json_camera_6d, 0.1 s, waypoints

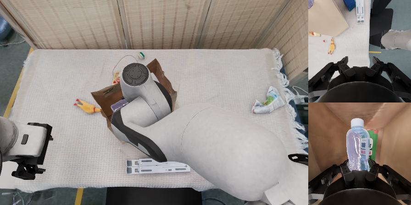R -79 1 800, -9 23 97, 49 86 -15, 66. L -327 156 567, 2 42 91, -2 91 -42, 85. Camera 871, -1 -39 -92
{"right": {"position": [-0.079, 0.001, 0.800], "rotation": [0.865, -0.463, 0.192, 0.492, 0.857, -0.153], "gripper": 0.066}, "left": {"position": [-0.327, 0.156, 0.567], "rotation": [1.000, 0.009, -0.024, -0.018, 0.906, -0.422], "gripper": 0.085}}

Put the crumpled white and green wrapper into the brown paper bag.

{"right": {"position": [-0.077, -0.029, 0.724], "rotation": [0.866, -0.463, 0.189, 0.492, 0.856, -0.156], "gripper": 0.066}, "left": {"position": [-0.328, 0.157, 0.567], "rotation": [1.000, 0.009, -0.024, -0.018, 0.906, -0.423], "gripper": 0.085}}
